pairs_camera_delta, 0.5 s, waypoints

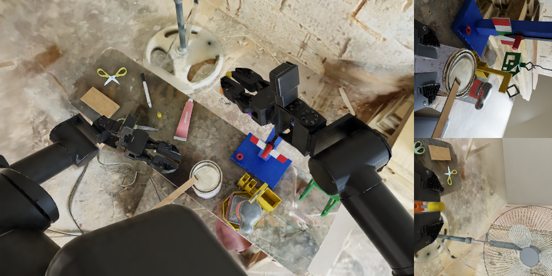R 60 -152 685, -57 -58 59, 80 -56 22, 14. L -102 77 880, 88 41 25, -23 81 -53, 19. Camera 995, 0 -36 -93

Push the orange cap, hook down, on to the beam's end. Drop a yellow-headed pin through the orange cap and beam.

R: position x=+0 y=+0 z=+0 grip=-14 | L: position x=-1 y=+22 z=+20 rotation rx=+9.0 ry=-3.4 rz=+3.3 grip=+1
